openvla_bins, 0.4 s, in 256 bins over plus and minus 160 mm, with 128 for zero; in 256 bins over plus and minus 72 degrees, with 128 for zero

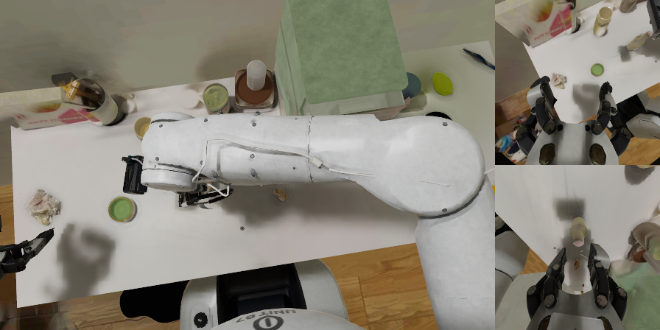R -98 29 741, 1 19 98, 7 -98 19, 41. L -397 106 641, 23 -53 81, 95 30 -7, 89. Camera 842, 0 -19 -98

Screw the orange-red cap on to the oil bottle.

206 146 131 127 124 108 84 199 133 155 135 144 150 127
